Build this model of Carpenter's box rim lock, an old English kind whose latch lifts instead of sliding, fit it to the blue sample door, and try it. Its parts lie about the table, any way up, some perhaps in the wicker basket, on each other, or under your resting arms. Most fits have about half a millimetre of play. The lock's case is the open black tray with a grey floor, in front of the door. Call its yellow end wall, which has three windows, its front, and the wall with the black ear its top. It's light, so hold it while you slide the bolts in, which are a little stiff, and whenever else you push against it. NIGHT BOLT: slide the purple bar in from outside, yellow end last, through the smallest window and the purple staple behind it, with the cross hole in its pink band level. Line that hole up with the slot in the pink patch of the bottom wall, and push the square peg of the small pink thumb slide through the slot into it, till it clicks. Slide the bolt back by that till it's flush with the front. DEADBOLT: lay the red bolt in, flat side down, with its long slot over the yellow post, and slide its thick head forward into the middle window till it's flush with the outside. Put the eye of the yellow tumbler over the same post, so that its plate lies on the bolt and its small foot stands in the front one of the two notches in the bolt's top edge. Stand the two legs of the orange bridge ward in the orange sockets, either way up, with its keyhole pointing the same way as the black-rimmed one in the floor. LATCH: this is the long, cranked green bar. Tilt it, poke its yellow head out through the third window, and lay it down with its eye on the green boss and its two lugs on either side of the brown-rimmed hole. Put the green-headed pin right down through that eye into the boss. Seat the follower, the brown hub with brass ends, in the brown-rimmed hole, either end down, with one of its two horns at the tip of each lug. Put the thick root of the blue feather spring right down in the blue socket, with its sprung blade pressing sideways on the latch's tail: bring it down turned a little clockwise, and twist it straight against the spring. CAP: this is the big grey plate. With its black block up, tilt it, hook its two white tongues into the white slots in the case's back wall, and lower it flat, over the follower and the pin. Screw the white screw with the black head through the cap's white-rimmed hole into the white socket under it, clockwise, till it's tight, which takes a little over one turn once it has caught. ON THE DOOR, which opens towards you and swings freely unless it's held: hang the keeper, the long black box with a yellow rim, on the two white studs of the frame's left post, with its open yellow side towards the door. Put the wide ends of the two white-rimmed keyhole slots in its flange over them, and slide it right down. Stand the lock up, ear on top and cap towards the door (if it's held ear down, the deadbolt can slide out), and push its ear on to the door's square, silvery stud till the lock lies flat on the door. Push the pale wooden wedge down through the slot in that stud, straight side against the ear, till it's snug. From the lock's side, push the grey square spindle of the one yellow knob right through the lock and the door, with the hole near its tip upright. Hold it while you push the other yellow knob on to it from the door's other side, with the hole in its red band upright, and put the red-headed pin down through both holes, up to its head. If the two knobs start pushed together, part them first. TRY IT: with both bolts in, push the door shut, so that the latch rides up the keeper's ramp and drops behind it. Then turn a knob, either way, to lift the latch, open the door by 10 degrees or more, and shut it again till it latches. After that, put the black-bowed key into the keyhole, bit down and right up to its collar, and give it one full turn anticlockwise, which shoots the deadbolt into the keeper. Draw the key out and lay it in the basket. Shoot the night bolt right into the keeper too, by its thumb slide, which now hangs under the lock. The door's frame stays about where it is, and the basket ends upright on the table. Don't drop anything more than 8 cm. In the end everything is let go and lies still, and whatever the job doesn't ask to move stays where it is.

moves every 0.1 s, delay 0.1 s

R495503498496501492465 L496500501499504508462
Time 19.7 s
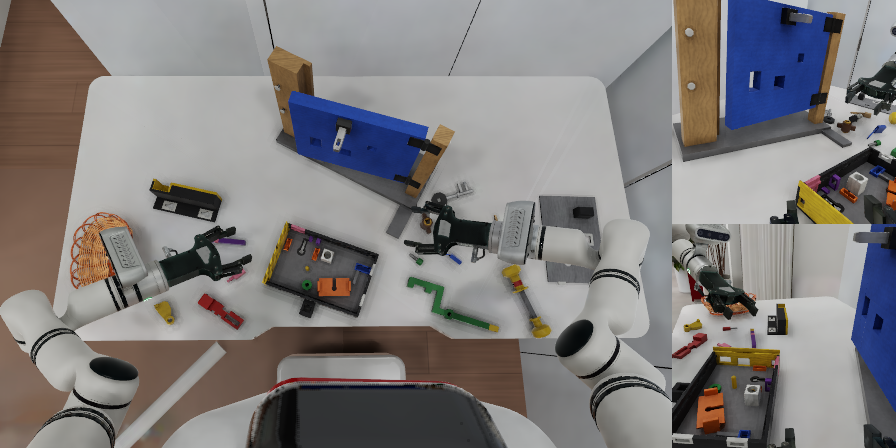C575 R540695300414544525525495597060e582635241 L460695292582538544552484416060e432639233

R490506495492501485465 L491499502498508516462
R479508489490500482478 L491497503499511520475
R479511488489501479500 L490498502498511521493
R475511488491502478500 L489498502498511522500
R473512488492502478500e502506481 L489498503498512523500
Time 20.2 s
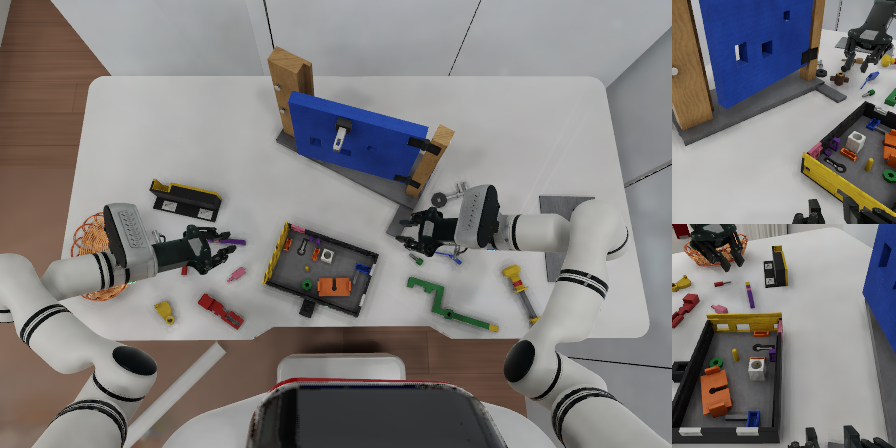C575 R534699298434573517529504596026e568640236 L454695293571564531542497410023e436639236

R472515487498503483500 L489498503498512523500
R471518488502503485500 L488497503498512522500e498498504
R474518490502502494500 L487498503497512522500e494497503
R481514496 L483498504498511523500
R488516499 L479499505498511523500
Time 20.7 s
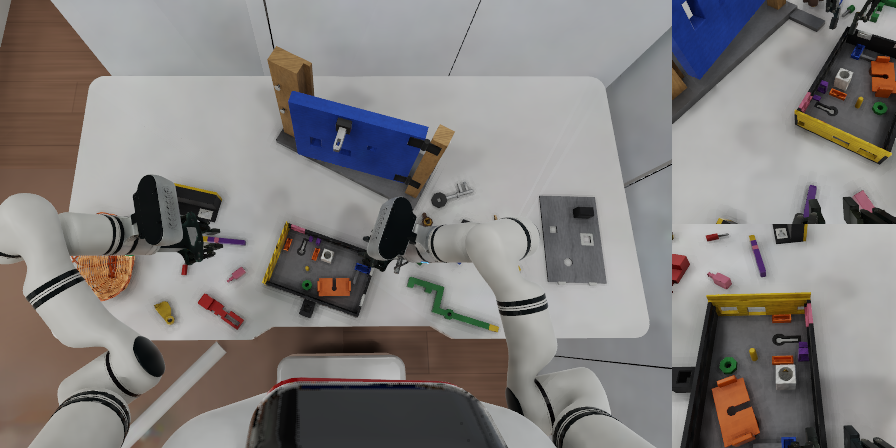C575 R518707292453587516533500594026e569643228 L448694294543589515520507402023e437637240

R489516501 L478501506497512522500
R490516503e508498505 L469506508495513522500e480488514
R490516503e509498507 L462510510494513521500e475484516
R498509505501500500474 L459510511495510517500
R501502503501500500474 L466509511495508513500
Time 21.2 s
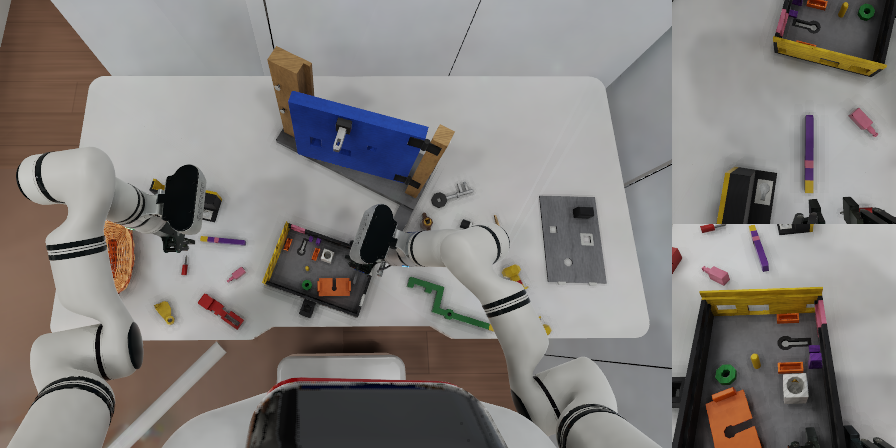C575 R512715292453587516533501594019e571642230 L433698298508600502495503400023e432633246

R501500501500500500487 L482504507497504507500
R501500500500500500493e509498503 L494499504e492495502
R500500500500500500493e509498503 Le493498499
R502500501500500500492 L498500499
hold
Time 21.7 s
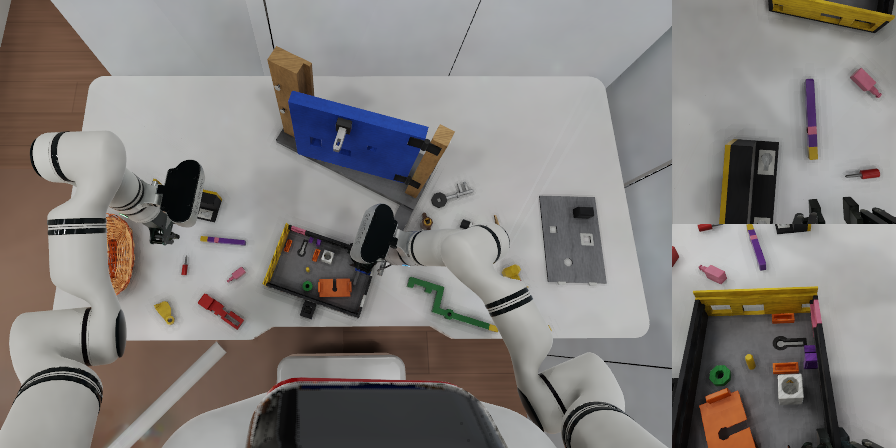C575 R513715293453587517533500594008e573642230 L427700300499600499490499401023e429629250

hold
hold
hold
hold
hold
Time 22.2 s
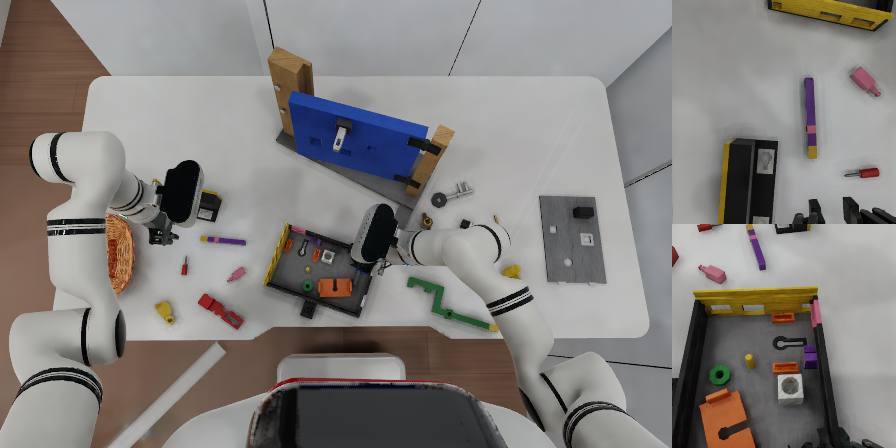C575 R513715293453587516534501594008e573642231 L427700300499600499490499401023e430629250

hold
L507513500
L514525500501501500500
L517529498
L515528498501500499500e499505493
L509523499e493501494
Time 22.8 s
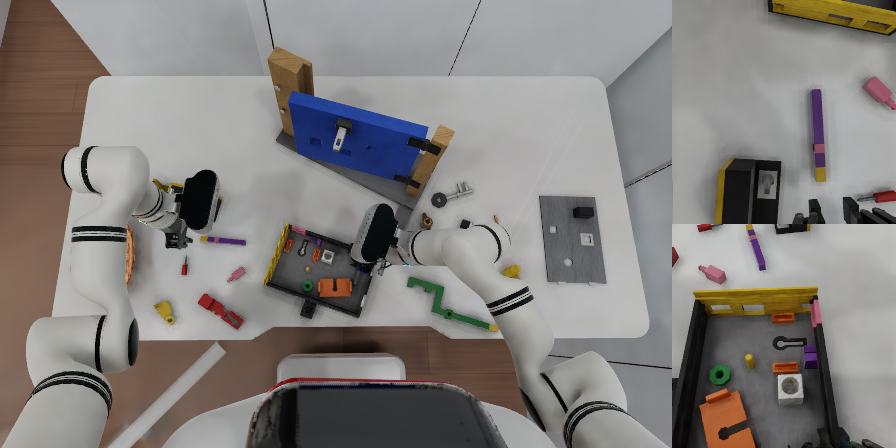C575 R513715293453587516534501594008e573641231 L432709300499600500489500401023e432631248

L502518499
L499516501
L500517500
L501510500500500500478
L501502500500500500478e495498501
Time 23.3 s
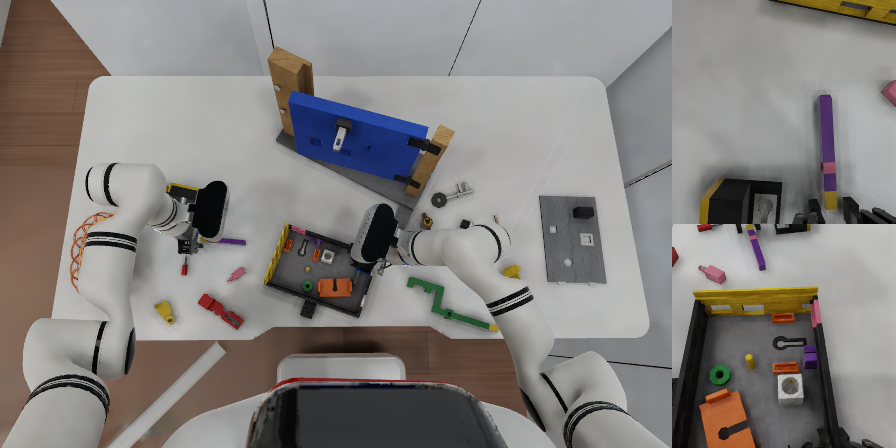C575 R513715293453587516534501594008e573641231 L433718300500600500490500401017e431632247

L501500501500501500490e495497501
L499500501500500500492
L499500500500500500492
L500499501500500500492
hold
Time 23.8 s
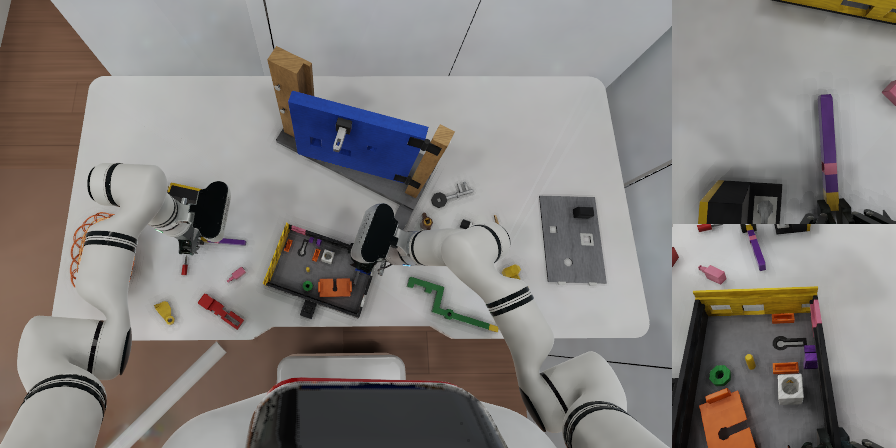C575 R513715293453587516534501594008e573641231 L433719300500600500489500401009e430631247

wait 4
L501489500
L501478501
L505480505501503500492
L509487508500504500492
L522492516500508500492
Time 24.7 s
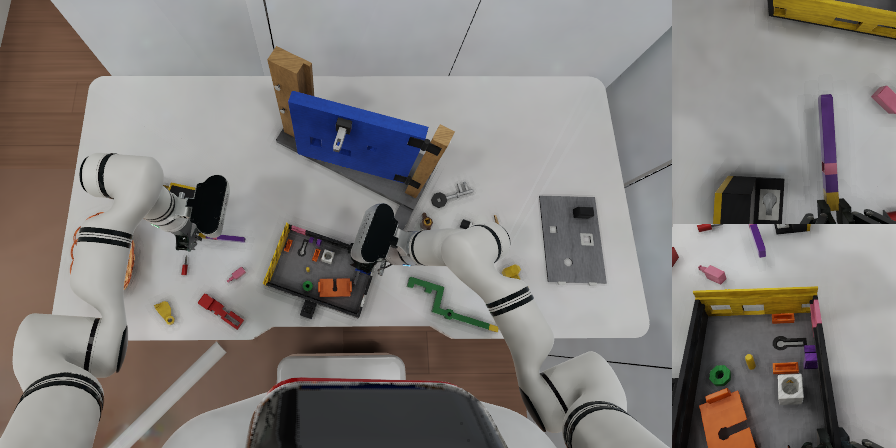C575 R513715293453587516534501594008e573641231 L435712301500600500488500401009e430630249

L530494523501511500492
L535495526501512499492
L534495526500512499492
L527499519501509500492
L520503513501505500492
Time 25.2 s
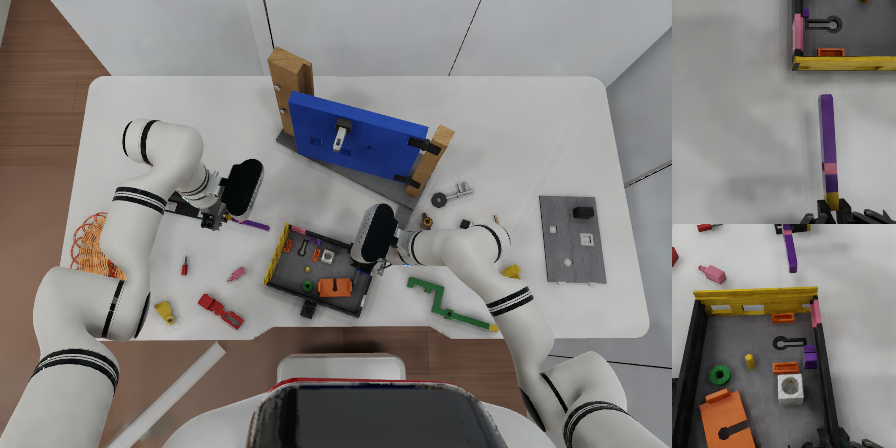C575 R513715293453587516534501594008e573641231 L449710311500600500470500405009e438624259

L513514502
L512518501
L507513499
L503503500
hold
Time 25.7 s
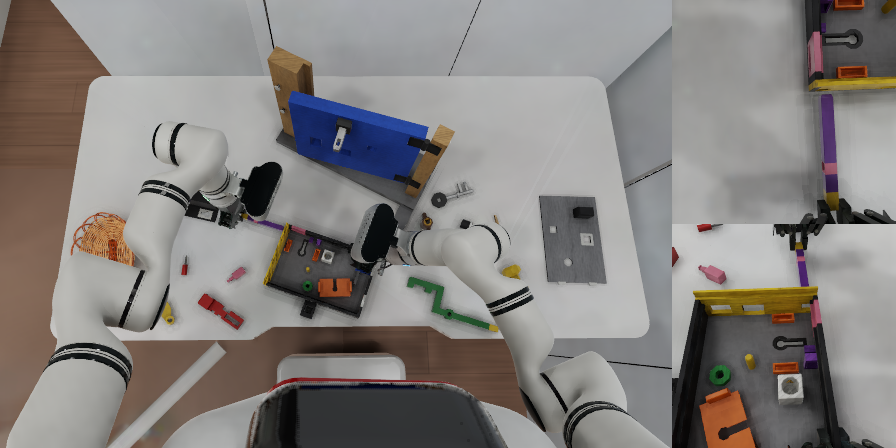C575 R513715293453587516534501594008e573641231 L454715312500600500467500406009e443622261

hold
hold
hold
L500503500
L500505500500501500492
L501504499
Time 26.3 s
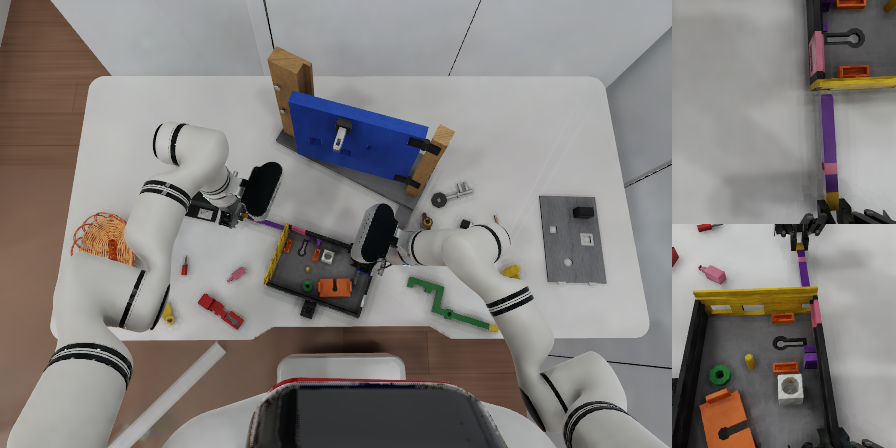C575 R513715293453587516534501594008e573641231 L454716312500600500467500406009e444622261

L502502500
hold
hold
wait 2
L500500501
hold
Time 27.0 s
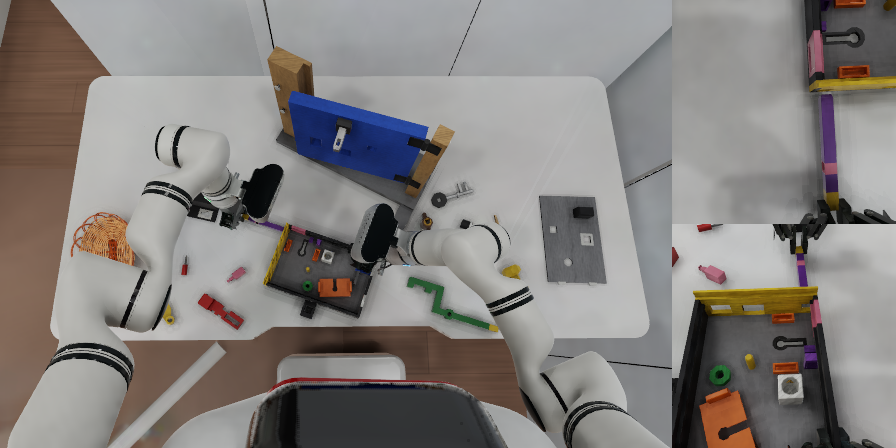C575 R513715293453587516534501594008e573641231 L455717312500600500466500406009e444622261

L502499500
L504500499
L504501498
L504500498
L505500498
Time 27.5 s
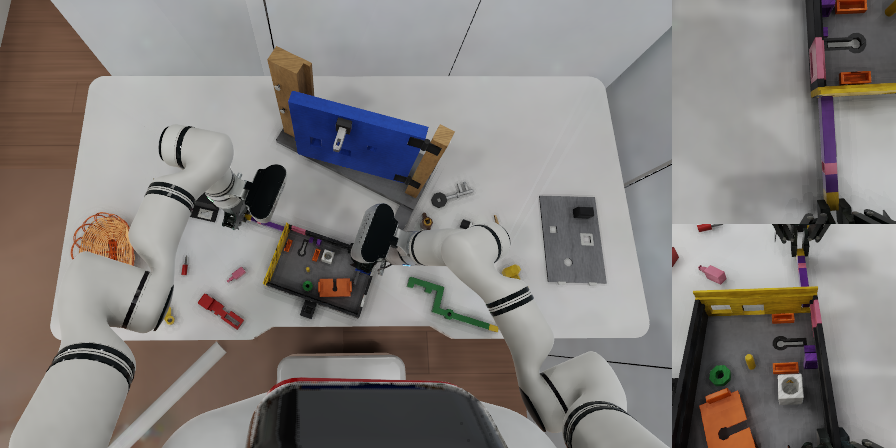C575 R513715293453587516534501594008e573641231 L456717312500600500466500406009e445622261

L505500498
L503500499
hold
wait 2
L506501498
L513501496
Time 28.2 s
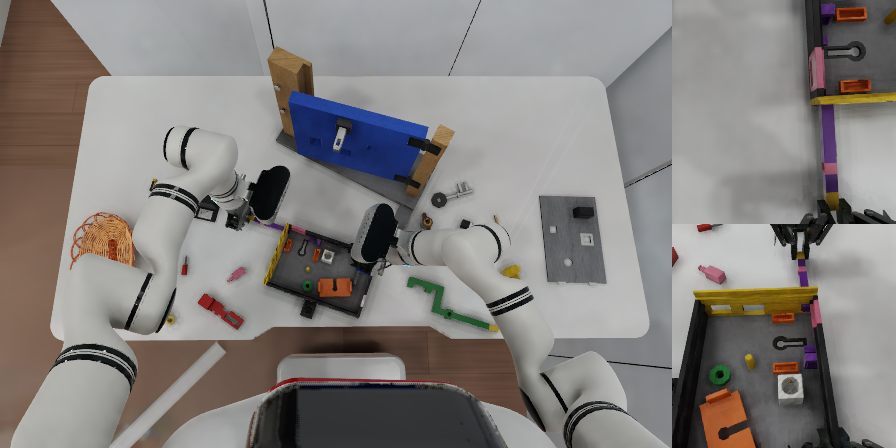C575 R513715293453587516534501594008e573641231 L458717311500600500466500406009e445623261

L511500496
L509500497
L509500496
L511500496
L506501498e498498502
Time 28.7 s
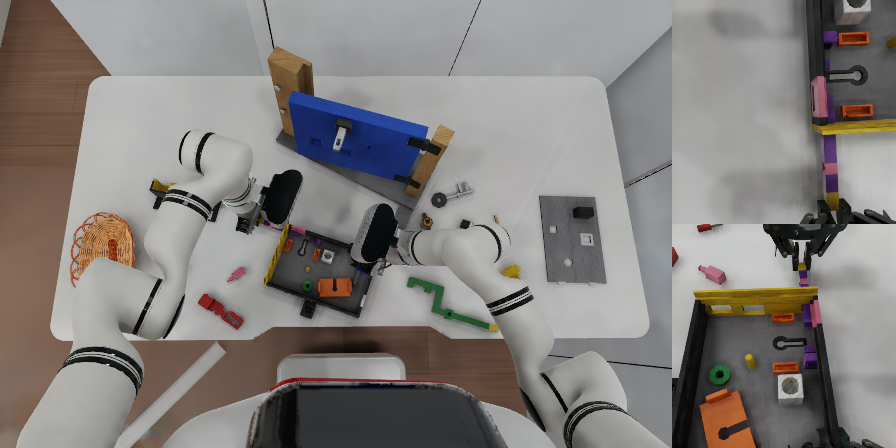C575 R513715293453587516534501594008e573641231 L463717309500600500466500406009e447624260

L504501498e496497503
L505499498
L506500498
L506500498
L506500498
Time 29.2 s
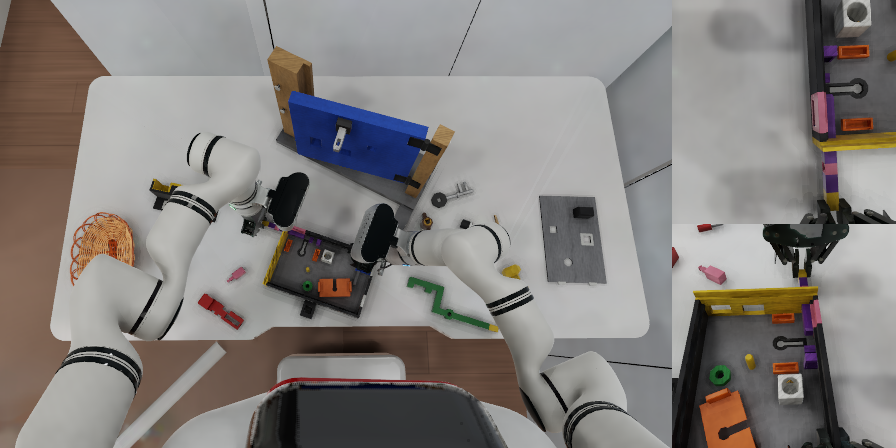C575 R513715293453587516534501594008e573641231 L466717308500600500466500406009e447624260

L506500499
L503500499
hold
Le497497503
Le497497503
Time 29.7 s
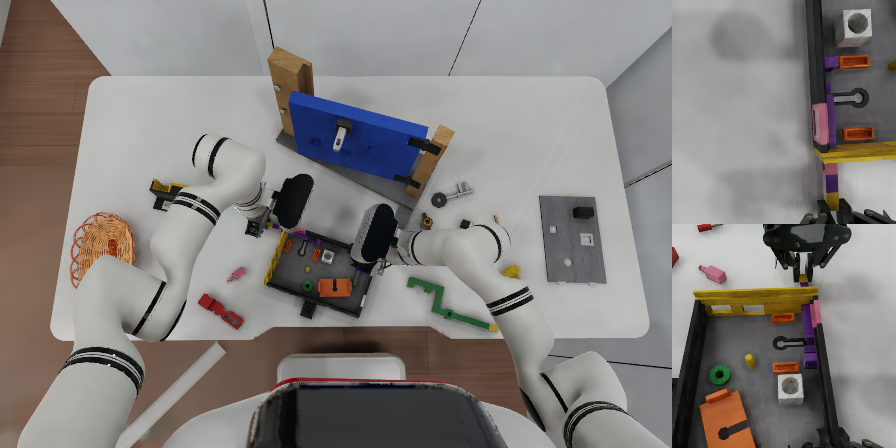C575 R513715293453587516534501594008e573641231 L467717307500600500466500406009e447624259

hold
hold
hold
hold
hold
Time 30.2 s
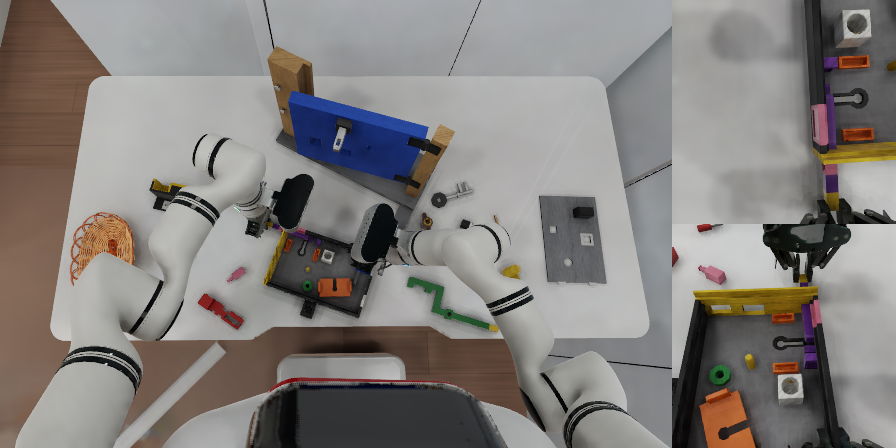C575 R513715293453587516534501594008e573641231 L467717307500600500466500406009e447624260

hold
L500500500501500502492
L500499500501500503492
L506500498
L511500497
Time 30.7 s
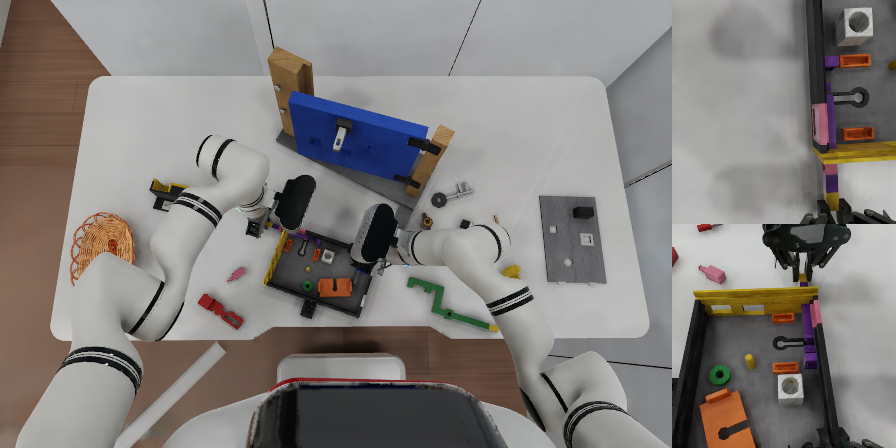C575 R513715293453587516534501594008e573641231 L467717307498600501467500406009e447624259

L514500496
L512500496
L508500497
L505500498e496497503
L505500498e495496504
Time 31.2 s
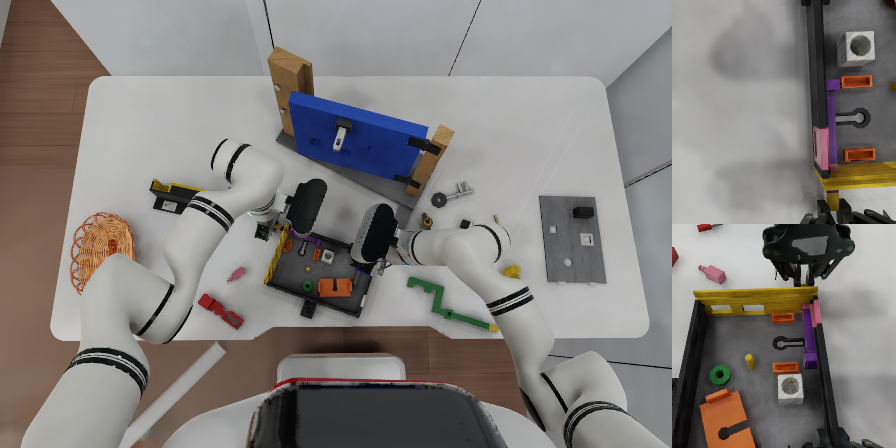C575 R513715293453587516534501594008e573641231 L472717306497600501466500406009e449625259

L507500498
L508500498
L509500497
L510500497
L510500497
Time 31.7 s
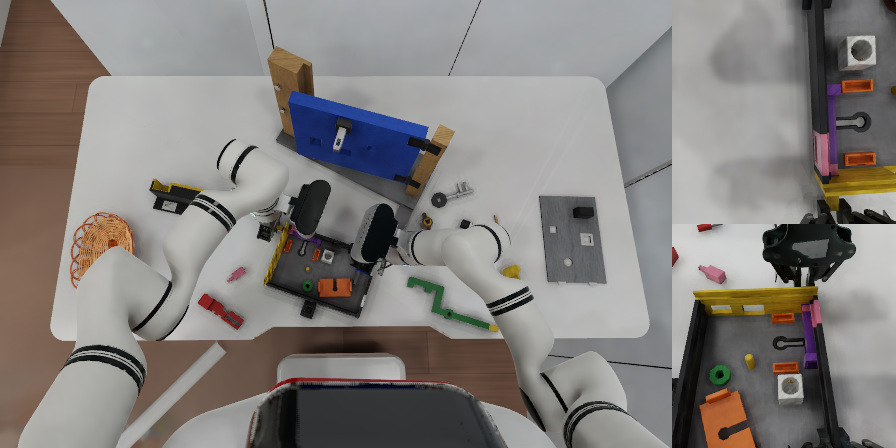C575 R513715293453587516534501594008e573641231 L472717306496600501467500406009e448624260

L509500497
L508500497
L508500498
L504500499
L502500499
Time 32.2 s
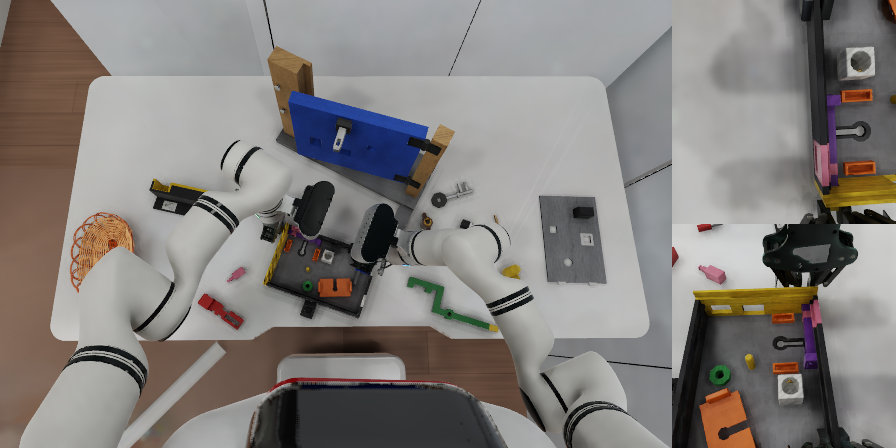C575 R513715293453587516534501594008e573641231 L474716305497600501466500406009e449624260

hold
hold
hold
hold
L500500500500500501514
L500500500500500501508
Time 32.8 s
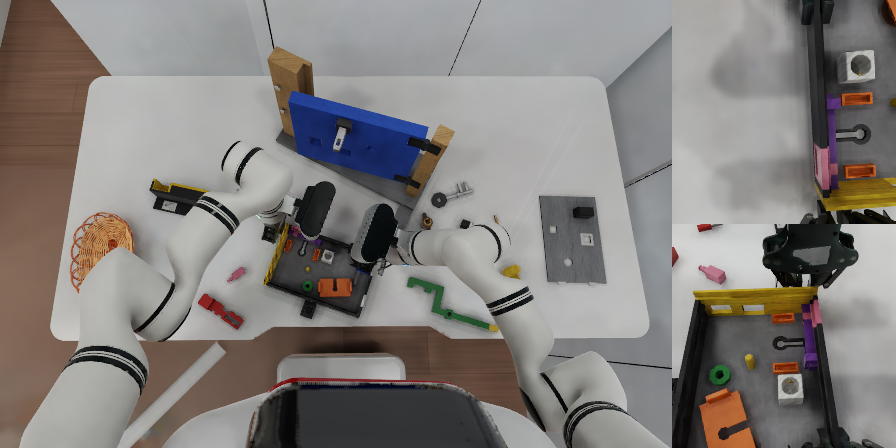C575 R513715293453587516534501594008e573641231 L475716305498600501466500406010e449624260

L499500500500501500505
L497500501
L498500501
hold
L500485501
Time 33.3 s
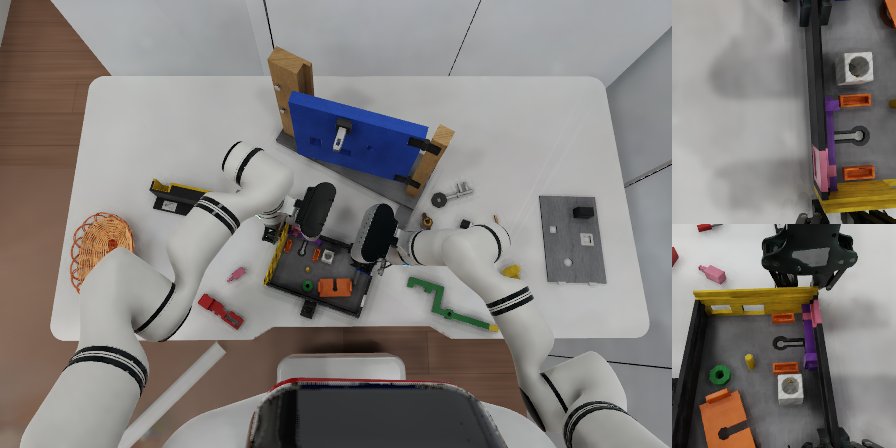C575 R513715293453587516534501594008e573641231 L475717304498600501466500406017e449624260

L500471501
L498472499501498499515
L495479495501496498515
L488490488500491495510
L483497483501487492500e465513479
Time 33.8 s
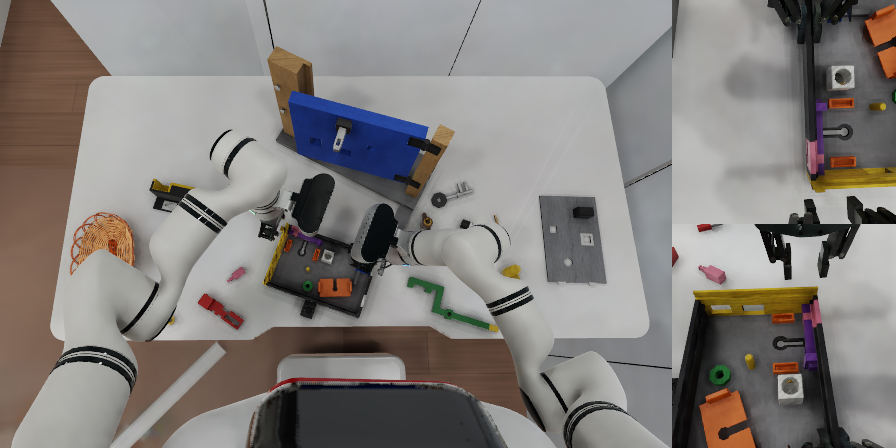C575 R513715293453587516534501594008e573641231 L475705304500600503470503405031e443625258

L475503475501481490500e456519463
L470505470502478487500
L467506468502476486500
L468506467502475486500
L470505467502475486500
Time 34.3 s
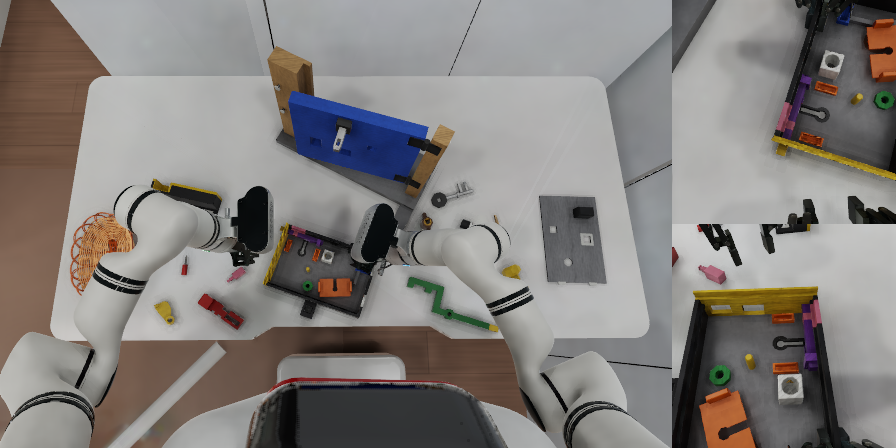C575 R513715293453587516534501594008e573641231 L463705292521597511507509401032e424634236

L470505467502475485500
L470505467502476485500
L470505467502476486500
L476504472501479488500
L481503477501482490500
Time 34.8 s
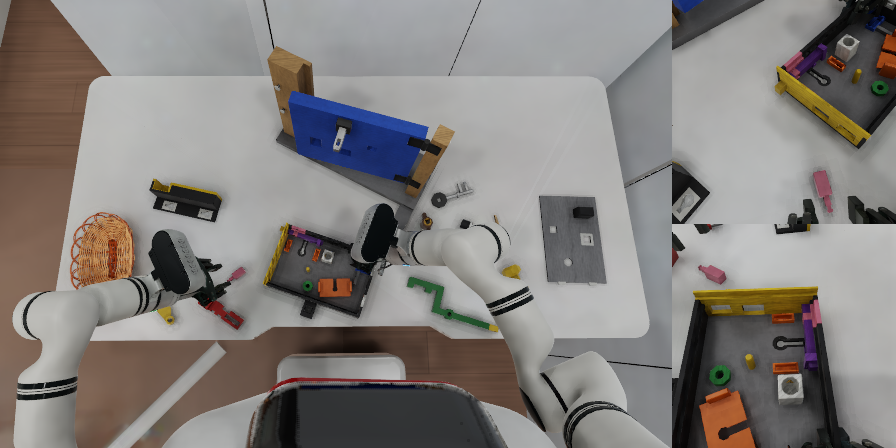C575 R513715293453587516534501594008e573641231 L447707277537589527550505413032e420637204

L491501488501490494500
L497501495500496498500
L501499500
hold
hold
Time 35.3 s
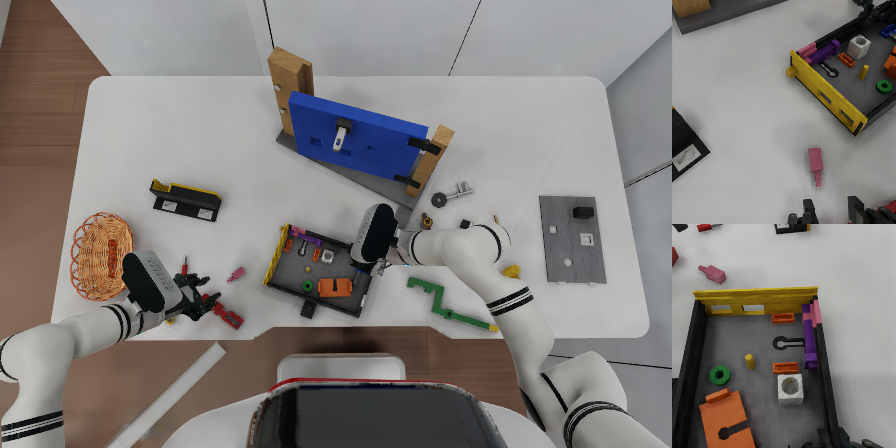C575 R513715293453587516534501594008e573641231 L444708273540586532561502421032e422636195

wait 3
L512503511
L524506521
L529507523
L525509520
L518511515
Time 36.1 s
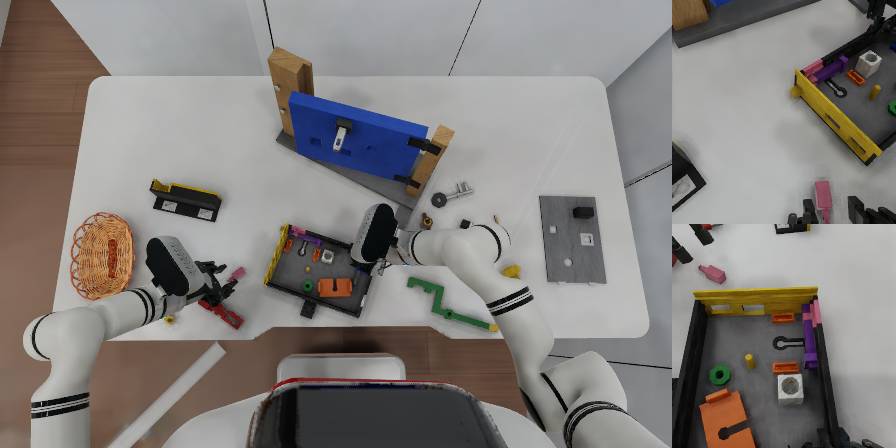C575 R513715293453587516534501594008e573641231 L452710280540586533561502421032e425639200

L513513511e495500510
L509515507e492498508
L504515506
L502509504499500501468
L502503501499500500468
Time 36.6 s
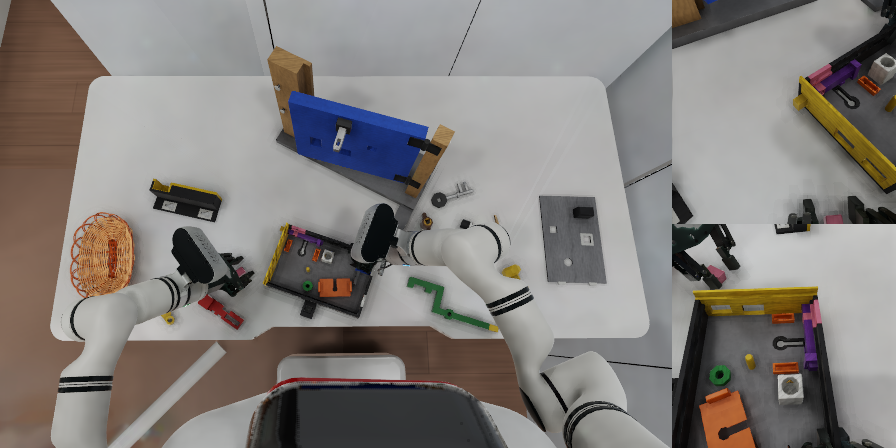C575 R513715293453587516534501594008e573641231 L458716284540586533561502421025e426640204

L501501500500500500482
L500501499500500500488
L500501499500500500488
L500501499500500500488
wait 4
L501486500
L502471501499499501490
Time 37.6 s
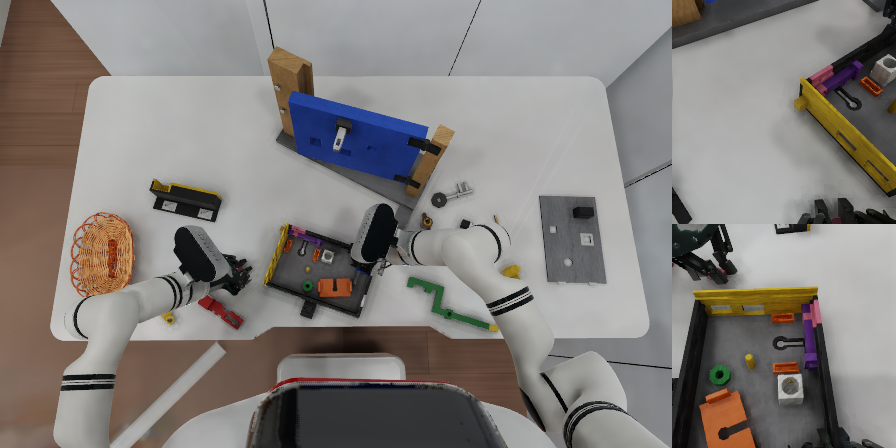C575 R513715293453587516534501594008e573641231 L459716284540586533561502421013e426640205

L505466508500496501490
L509469513500494501490e496500510
L517477518500490501490e502502514
L519485522500489501490
L524491534499485499490
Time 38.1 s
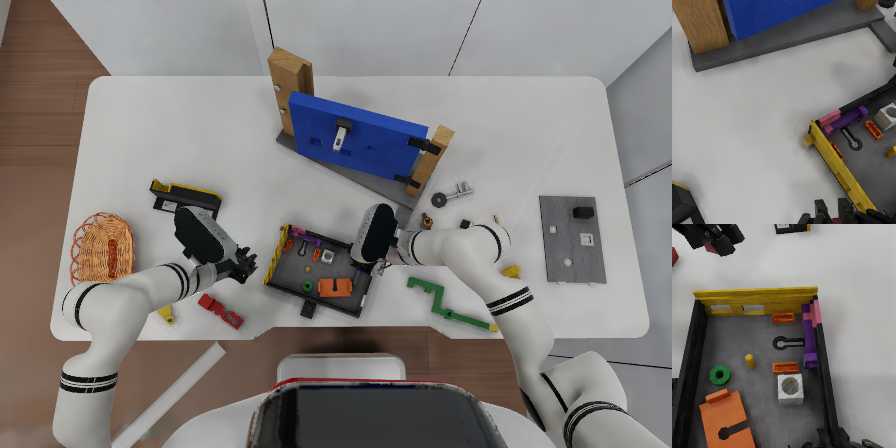C575 R513715293453587516534501594008e573641231 L464702289534587536572500431013e427640210

L529492545497482498490
L532490555495483495490e518498561
L531488561494484492490e510487570
L523487557495488494490
L522488548496490495490
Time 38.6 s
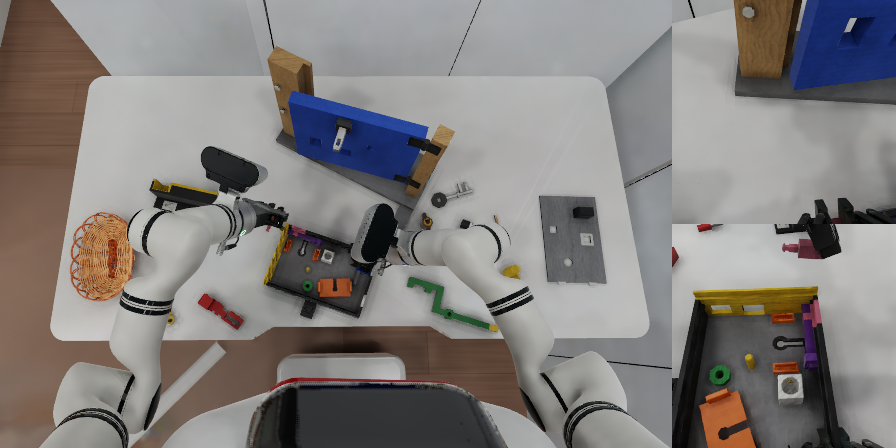C575 R513715293453587516534501594008e573641231 L477700313528589536590488459013e437640233

L520495532499493498490
L518501520502496500490e503492515
L517511503504498503490e500501498
L512515495507500507490
L513522486508501508490
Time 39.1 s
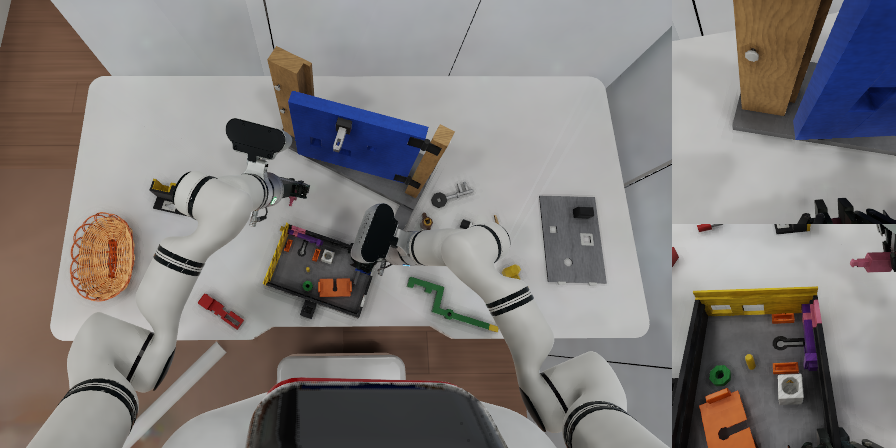C575 R513715293453587516534501594008e573641231 L486702323524589540594489468013e442636244

L514526483508501507490
L508527485505500504490e498507483
L501526491e491502493
L494515498
L496503501
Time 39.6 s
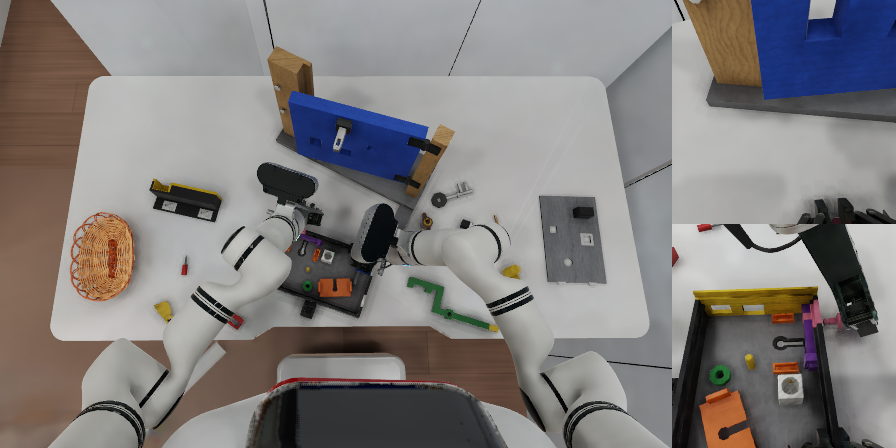C575 R513715293453587516534501594008e573641231 L490715316517586547594500467013e444640235

L500498502
hold
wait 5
L500500500499503499490
L500500500497505499490
L498499501498502500490
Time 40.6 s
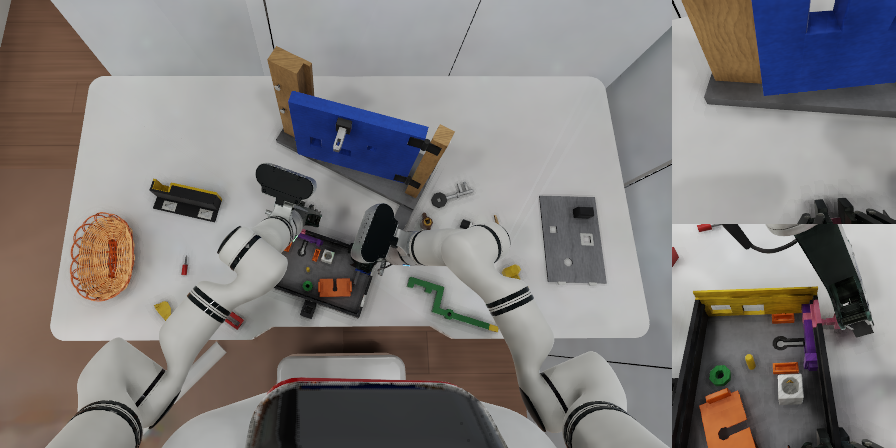C575 R513715293453587516534501594008e573641231 L490715316519587546593499464013e442640235

Le492496507
Le493497505
L499499502
hold
hold
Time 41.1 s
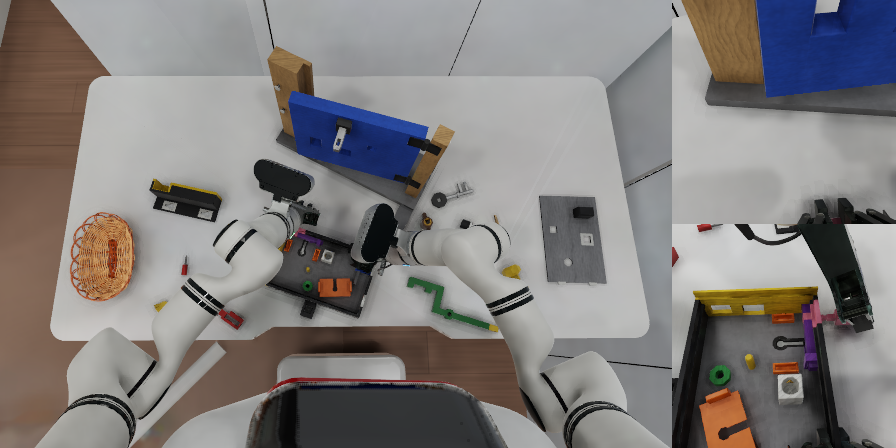C575 R513715293453587516534501594008e573641231 L489715316519587545593499463013e440639238

hold
hold
hold
hold
hold
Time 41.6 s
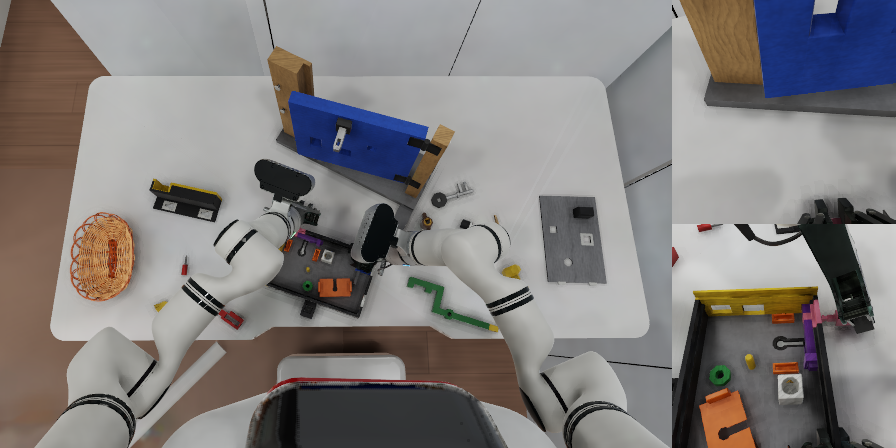C575 R513715293453587516534501594008e573641231 L489715316519587545593499463013e439639238

L499500497
L499500495
L498501494499501500490e487495505
L497501495e484493508
L495499497
L497499496
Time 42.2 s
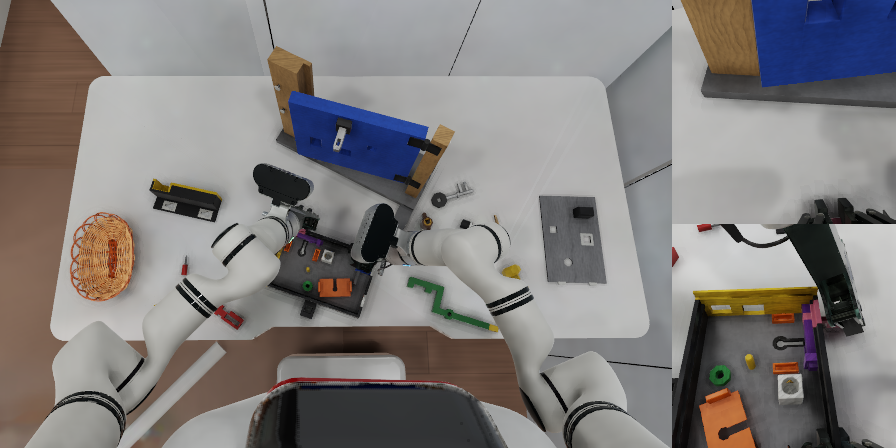C575 R513715293453587516534501594008e573641231 L488715314520588544593498462013e436637239

L498500495e489495504
L497500495e486493507
L497499496
L497499496
L498500497
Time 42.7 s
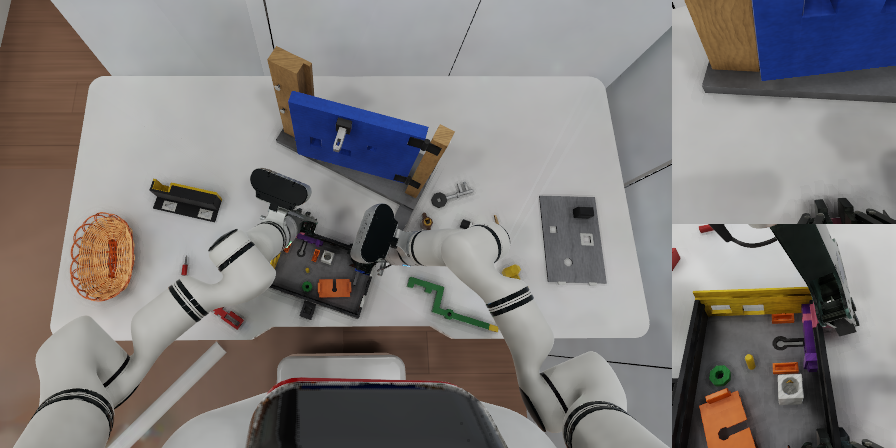C575 R512715292453587516534501594008e573641231 L488715312520588544592498462013e432636241

L499500498e495496504
Le495496505
hold
hold
hold
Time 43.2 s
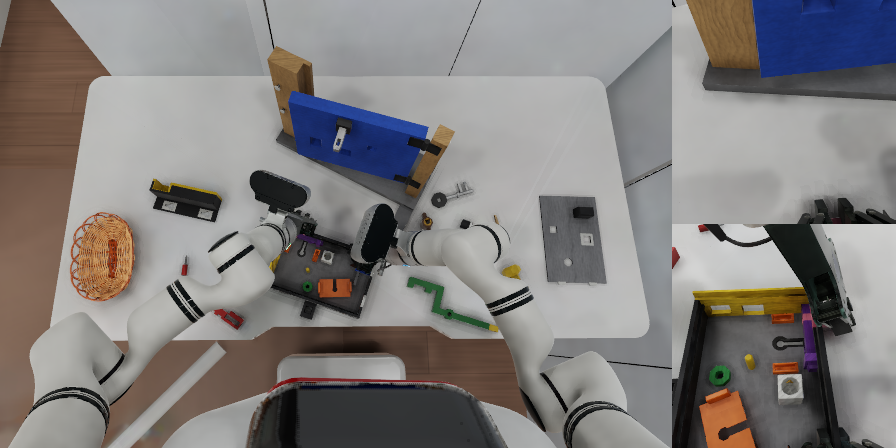C575 R513715292453587516534501594008e573641231 L488715311520588544592498462013e430635241

L502500499
L504500498
L505500498
L507500498e497493510
L509500497e496492513
L507500498
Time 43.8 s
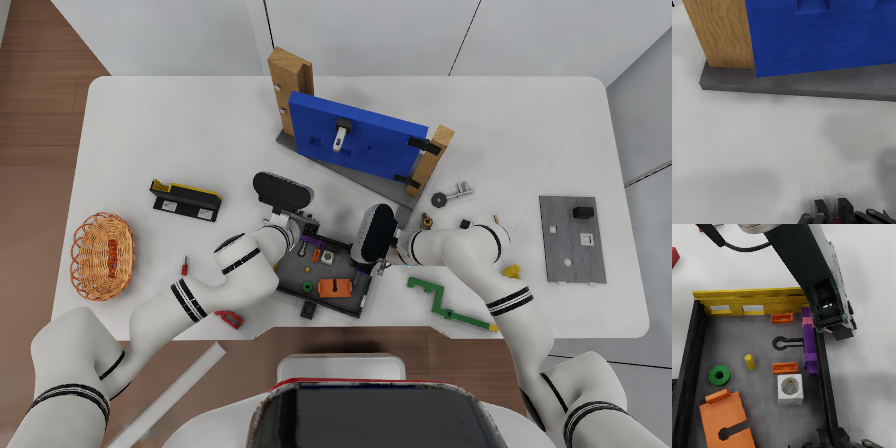C575 R513715292453587516534501594008e573641231 L489715311519588544593498463013e431634243

L504500499
L503501499
L503501499e498497504
L503500499e498497504
hold
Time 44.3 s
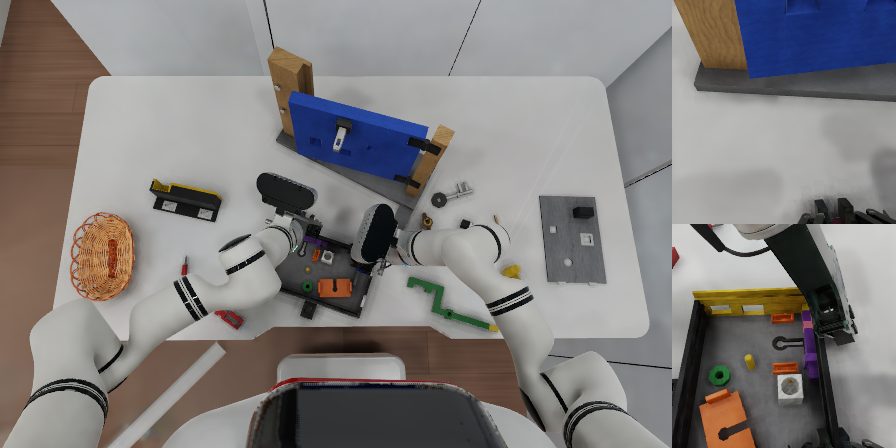C575 R513715293453587516534501594008e573641231 L490715310519588544593499462013e430633245

hold
hold
L501500499500500499514
L501500499500500499508
L500500500500500500505
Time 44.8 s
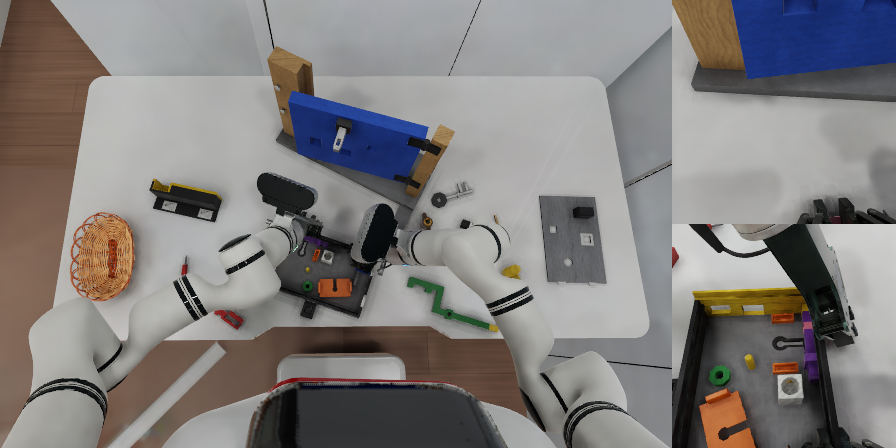C575 R513715293453587517534500594008e573641231 L491715310520588544592498462018e430632245

R499500498
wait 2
L496488494
L494476488
L491475486499499500500
L489478486499497500500
